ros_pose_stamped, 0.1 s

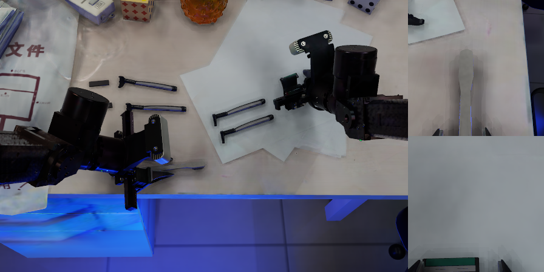R 465 -222 13, 71 29 -64, 38 -93 0, 48. L 279 27 11, 10 -80 -60, -99 -9 -4, 24. Camera -1 -1 697, 44 -5 -89, -1 -100 5
right_pose: {position: {x: 0.4650, y: -0.2220, z: 0.0131}, orientation: {x: -0.890, y: -0.175, z: -0.414, w: 0.082}}
right_gripper: {position: 0.0478}
left_pose: {position: {x: 0.2795, y: 0.0275, z: 0.0107}, orientation: {x: 0.655, y: -0.608, z: 0.343, w: 0.288}}
left_gripper: {position: 0.0238}

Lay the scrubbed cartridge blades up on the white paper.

right_pose: {position: {x: 0.4599, y: -0.2258, z: 0.0397}, orientation: {x: -0.891, y: -0.167, z: -0.412, w: 0.091}}
right_gripper: {position: 0.0555}
left_pose: {position: {x: 0.2765, y: 0.0261, z: 0.0364}, orientation: {x: 0.649, y: -0.611, z: 0.336, w: 0.303}}
left_gripper: {position: 0.0250}
